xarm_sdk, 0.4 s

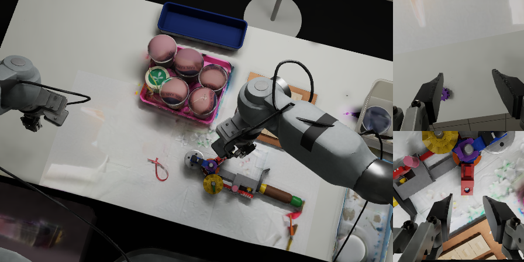R 388 18 101, -13 10 -99, 61 79 0, 37. L 343 496 134, 2 15 -99, -99 12 0, 54. Camera 142 42 1317, 22 6 -97, 26 -97 0
right.set_servo_cartesian([387.5, 18.1, 100.7, 179.9, -9.4, 142.6])
right.set_gripper_position(311)
left.set_servo_cartesian([342.8, 495.9, 133.6, 179.8, 8.9, -96.7])
left.set_gripper_position(456)

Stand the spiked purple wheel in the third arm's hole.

right.set_servo_cartesian([387.8, 18.2, 100.6, 179.8, -9.4, 142.7])
right.set_gripper_position(316)
left.set_servo_cartesian([401.1, 587.4, 82.7, 183.1, 10.9, -76.2])
left.set_gripper_position(463)
